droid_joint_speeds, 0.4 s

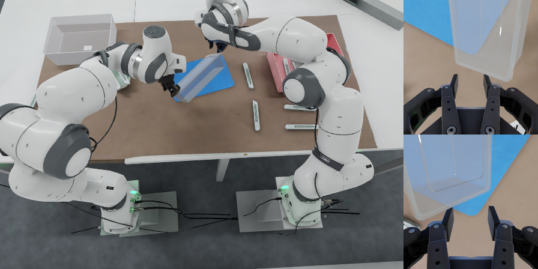R joints 11 38 23 -75 -16 111 -97, 645 -57 103, 2 0 -100, 72 69 1, 46. L joints -14 -7 -21 -133 -3 126 17, 421 159 101, -2 0 -100, -72 -70 1, 45. Camera -156 20 1026, 37 0 -93, -4 -100 -2

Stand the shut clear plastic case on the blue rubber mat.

[-0.02, 0.12, 0.00, 0.05, -0.03, 0.07, -0.10, 0.48, -0.03, 0.16, -0.01, 0.03, 0.07, 0.12, -0.16, 0.49]
